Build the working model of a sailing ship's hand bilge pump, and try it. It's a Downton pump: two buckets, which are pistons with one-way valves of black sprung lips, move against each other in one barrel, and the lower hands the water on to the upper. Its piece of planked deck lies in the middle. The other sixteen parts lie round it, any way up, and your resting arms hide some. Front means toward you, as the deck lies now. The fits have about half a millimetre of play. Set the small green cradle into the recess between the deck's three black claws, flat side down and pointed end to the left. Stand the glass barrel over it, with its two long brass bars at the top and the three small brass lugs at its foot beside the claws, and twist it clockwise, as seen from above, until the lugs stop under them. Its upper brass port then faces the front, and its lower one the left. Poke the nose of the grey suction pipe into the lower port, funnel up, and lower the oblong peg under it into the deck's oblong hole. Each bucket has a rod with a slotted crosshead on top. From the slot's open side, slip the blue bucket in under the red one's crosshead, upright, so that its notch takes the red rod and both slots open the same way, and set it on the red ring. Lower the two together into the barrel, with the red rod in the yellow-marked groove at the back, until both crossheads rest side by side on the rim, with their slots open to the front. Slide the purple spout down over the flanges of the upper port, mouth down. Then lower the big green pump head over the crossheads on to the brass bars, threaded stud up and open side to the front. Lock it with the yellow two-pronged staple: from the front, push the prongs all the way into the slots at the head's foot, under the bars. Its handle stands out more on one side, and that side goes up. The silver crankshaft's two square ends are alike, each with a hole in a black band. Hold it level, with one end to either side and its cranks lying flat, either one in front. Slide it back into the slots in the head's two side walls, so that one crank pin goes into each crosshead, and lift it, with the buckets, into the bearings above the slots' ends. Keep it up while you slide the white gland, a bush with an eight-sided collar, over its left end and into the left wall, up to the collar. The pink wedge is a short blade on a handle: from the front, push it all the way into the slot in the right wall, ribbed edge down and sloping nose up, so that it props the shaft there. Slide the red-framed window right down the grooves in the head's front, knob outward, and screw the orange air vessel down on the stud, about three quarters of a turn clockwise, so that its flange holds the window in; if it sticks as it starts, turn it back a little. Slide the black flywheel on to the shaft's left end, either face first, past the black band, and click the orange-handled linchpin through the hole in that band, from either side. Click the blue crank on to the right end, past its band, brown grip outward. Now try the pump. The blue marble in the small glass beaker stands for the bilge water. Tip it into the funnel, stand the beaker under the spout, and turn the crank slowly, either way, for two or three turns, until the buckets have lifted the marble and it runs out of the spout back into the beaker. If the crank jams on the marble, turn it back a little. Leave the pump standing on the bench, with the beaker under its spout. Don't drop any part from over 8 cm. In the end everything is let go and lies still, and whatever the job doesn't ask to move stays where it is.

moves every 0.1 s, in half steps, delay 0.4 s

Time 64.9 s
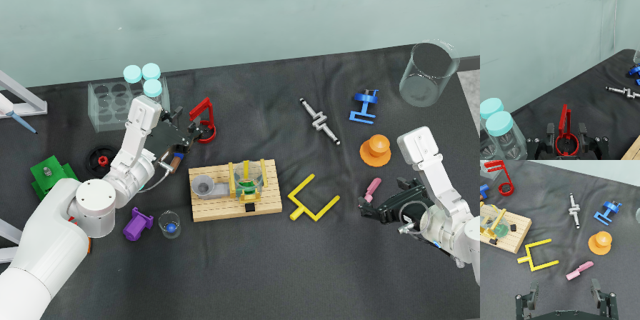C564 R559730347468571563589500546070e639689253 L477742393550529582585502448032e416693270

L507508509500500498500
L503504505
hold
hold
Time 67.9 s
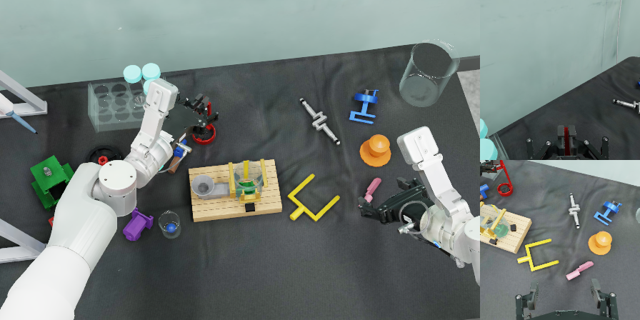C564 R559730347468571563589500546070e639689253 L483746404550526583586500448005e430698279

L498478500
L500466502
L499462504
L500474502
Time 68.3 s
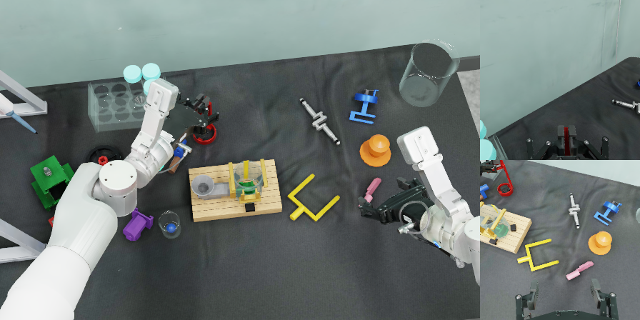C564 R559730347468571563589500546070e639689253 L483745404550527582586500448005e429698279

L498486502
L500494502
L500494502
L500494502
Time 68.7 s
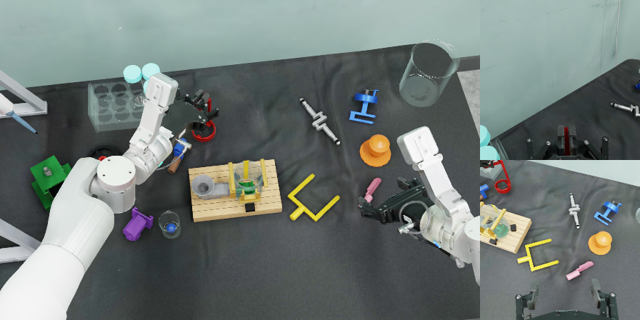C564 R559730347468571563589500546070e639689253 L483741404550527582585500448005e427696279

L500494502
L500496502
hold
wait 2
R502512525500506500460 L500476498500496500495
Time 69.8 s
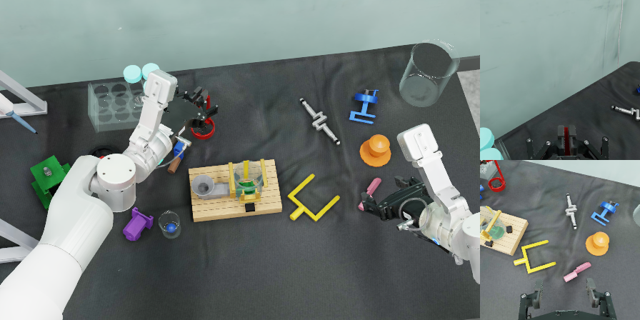C564 R560733352471571564591499542039e636693256 L483736404548527584587500451005e425695277

R493526568500526502500 L538460454502478500495
R489524563502524502500e448528544 L545466453502482498495
R494524562502524502500e448522542 L545468451502482498495
R496524562502526500500 L546468447502478498495
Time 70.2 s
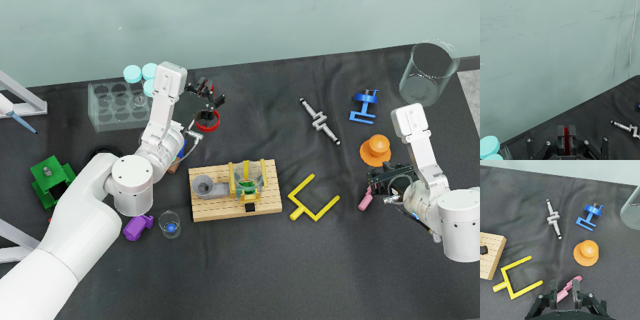C564 R561739365483572568596498527020e627702263 L486724400534526590593501464006e421693275

R494524558502526500500 L553470448502480498495e532532505
R490528559504524503500 L551472452502484498495e534530506
R495532564504524503500 L546472455502486498495
R497534562504524501500 L542472458502488498495
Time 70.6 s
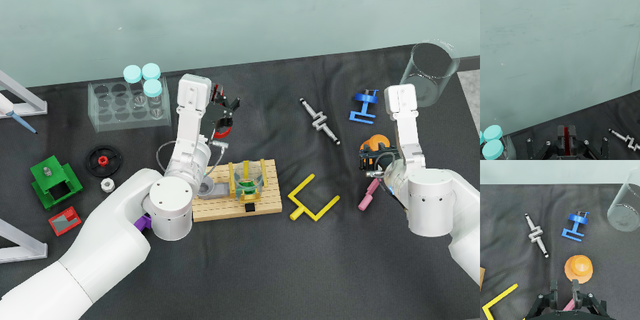C564 R562744378496571571600498508020e616708271 L492717390518524596598502481005e422696275

R498532557504520501500 L536476468502492498495
R498532546502516500500 L526482478
R500528538502512500500 L517486485500498500495
R497522532502510500500 L512490488500496498495
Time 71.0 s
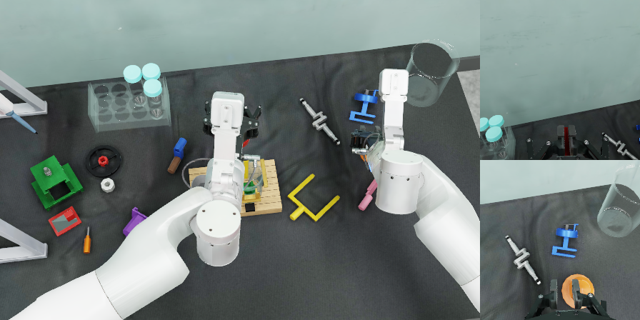C564 R562750390508568573600499490020e605711278 L500711382506522597600502494005e428700276

R498514524502506500500 L512490490e517516497
R495512519 L509496493e511516494
R497512516500502502500 L505504497
R500510512 L504504499
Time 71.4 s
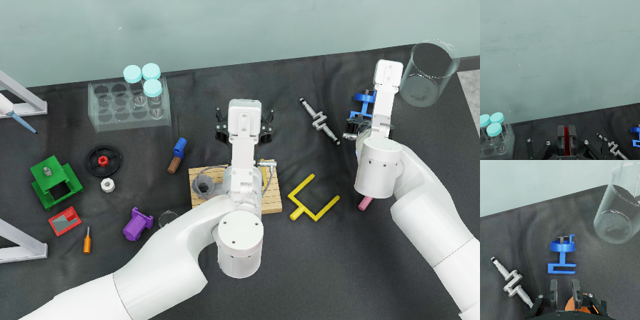C564 R563756398515567573598499480020e596711283 L503708378502521598600502497006e431701278

R498508512
R498508512502502500500
R498510512
R496508510 Le507514493
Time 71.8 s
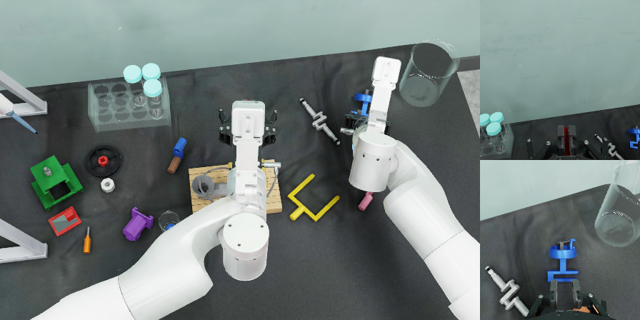C564 R563758401516567572598500479020e593710285 L504707378502521598600501497006e432703277

R497504506 Le507514493
R495500503 L500504498
R496500501
R496498501
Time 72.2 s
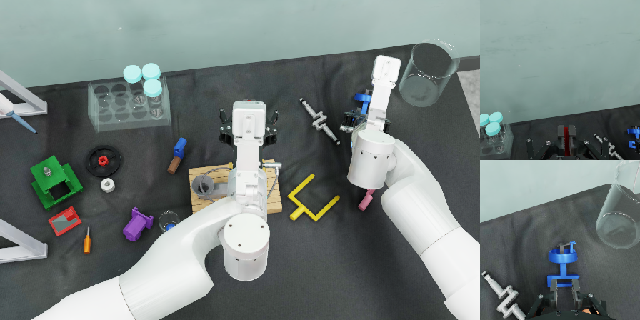C564 R564760403517567573597500478020e592710286 L504707378503521598600501497006e433703277

R496498501
R496498501
hold
hold
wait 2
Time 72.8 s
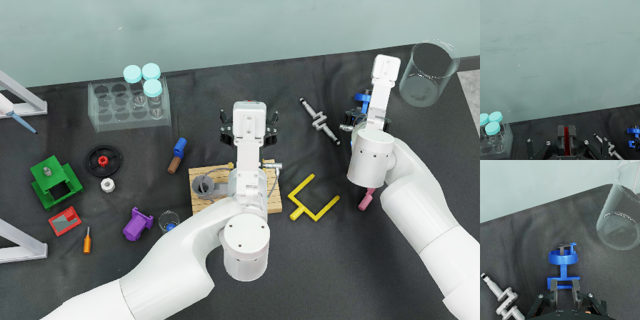C564 R563760404517567573597500478020e591710287 L504707378503521598600501497006e433705276

R504510511
R506518521
R507514517
R506510515
R504510515
R506512513
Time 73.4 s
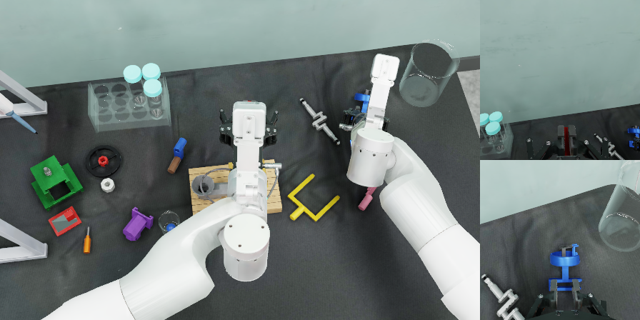C564 R564762406516567573598500478020e590709287 L504707378503521598600501497006e433705276

R503506507
R503506507
R502508511
R502510511
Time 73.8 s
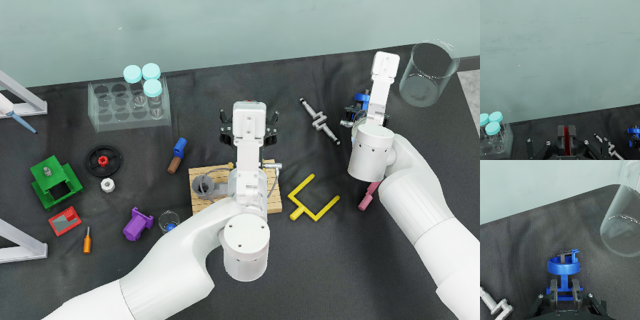C564 R565764409516567573598500478020e588708289 L504707378503521598600501497006e433705276

R502508511
R501504506
hold
hold
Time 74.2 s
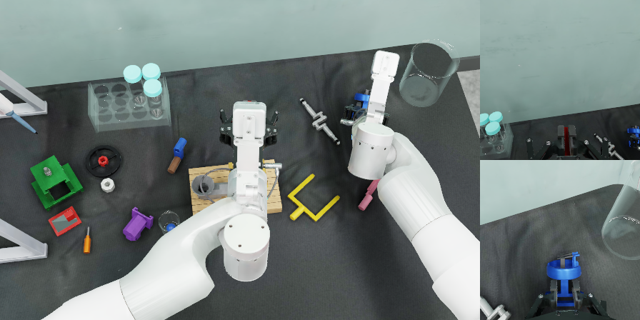C564 R565766410516567573598500478020e586707291 L504707378503521598600501497006e433705276

hold
hold
R500500500500502500480
R500500500500502500480
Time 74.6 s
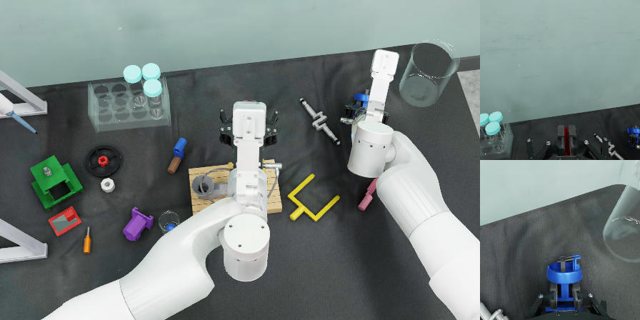C564 R565766411516567573598500478020e585706291 L504707378503521598600501497006e433705276

R500500500500500500490
R502500500500500500491
R502500500500500500491
R502500498500500500491
hold
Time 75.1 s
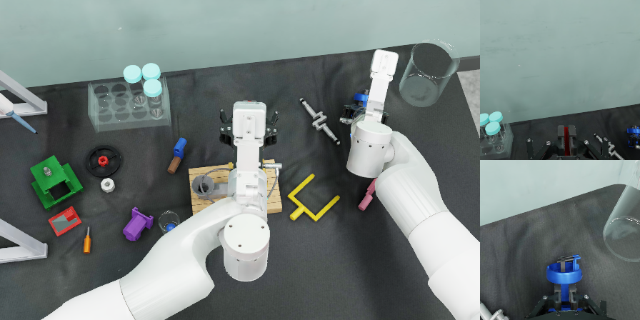C564 R565766411517567573597500478010e585706291 L504707378503521598600501497006e433705276

hold
R502492498
R502478498
R500468500
R498468502
R500482502
